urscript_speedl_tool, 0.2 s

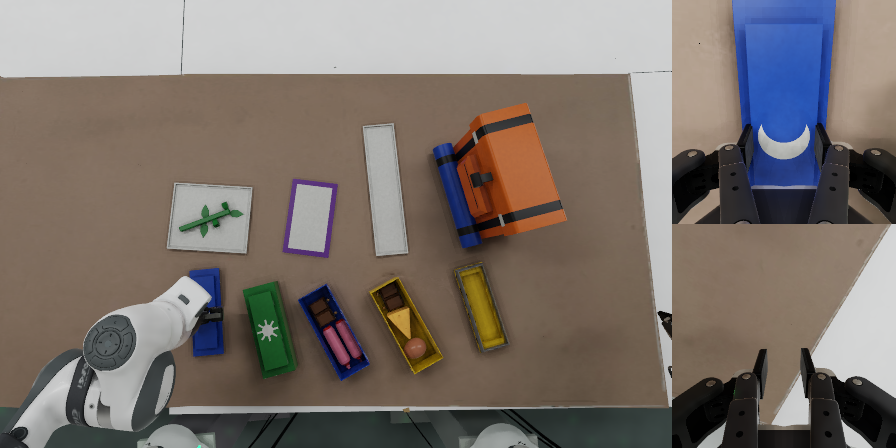R 624 703 -80, 10 99 10, 87 -14 47, 32. L -306 843 -97, 0 100 0, 100 0 10, 50. Camera 870, -1 99 12, 100 1 0

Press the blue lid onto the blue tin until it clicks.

speedl(in_tool([-0.024, 0.051, 0.007, 0.00, 0.00, 0.00]), a=5) # right
rq_move(162) # right
speedl(in_tool([-0.005, -0.011, -0.058, -0.05, 0.02, -0.03]), a=5) # left
rq_move(225) # left
